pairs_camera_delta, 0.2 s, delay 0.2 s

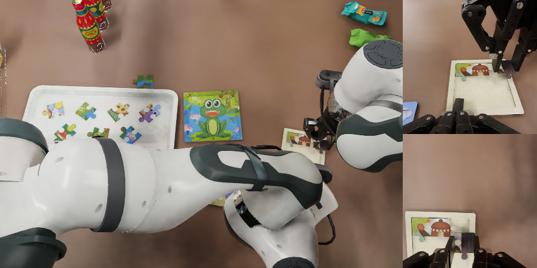R 299 23 895, 0 44 90, 98 17 -9, 27. L 213 75 890, 19 -41 89, 97 21 -12, 0. Camera 861, -1 -42 -91

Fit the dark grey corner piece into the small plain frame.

R: position x=-3 y=-4 z=+14 rotation rx=+1.4 ry=+0.6 rz=+0.2 grip=-27 | L: position x=-5 y=+4 z=+4 rotation rx=-0.6 ry=-0.5 rz=+0.1 grip=+1
